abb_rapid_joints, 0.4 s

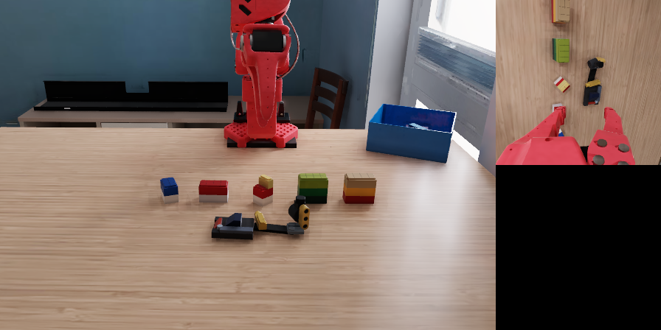R joints 0 -46 40 70 6, 175 -1 99, 43 0 -90, 90 5 43, 39. Camera 652 -14 245, -92 -1 -40, -1 100 0
MoveAbsJ [0.2,-45.7,40.3,69.8,6.2], vmax, fine, tool0;
g_MoveTo 39.2;

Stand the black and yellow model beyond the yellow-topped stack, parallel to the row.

Stop;
